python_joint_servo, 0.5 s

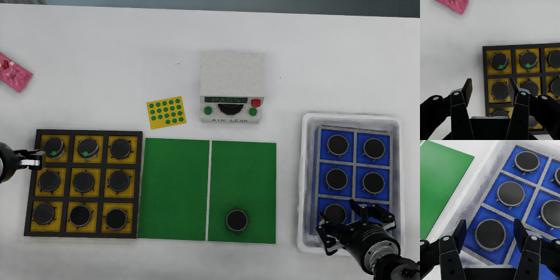R joints 59 -48 -31 101 88 15 25, 327 -240 84, 58 27 -77, 42 -91 0, 64. L joints -51 59 -16 -80 -105 39 -22, 390 383 125, 37 0 -93, 0 -100 0, 57. Camera 155 0 1101, 28 2 -96, 7 -100 0
right.servo_j([1.029, -0.837, -0.540, 1.766, 1.533, 0.268, 0.438])
right.gripper.move(0.064)
left.servo_j([-0.890, 1.030, -0.284, -1.397, -1.831, 0.688, -0.385])
left.gripper.move(0.057)

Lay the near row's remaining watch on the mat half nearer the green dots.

right.servo_j([0.999, -0.805, -0.540, 1.719, 1.532, 0.290, 0.433])
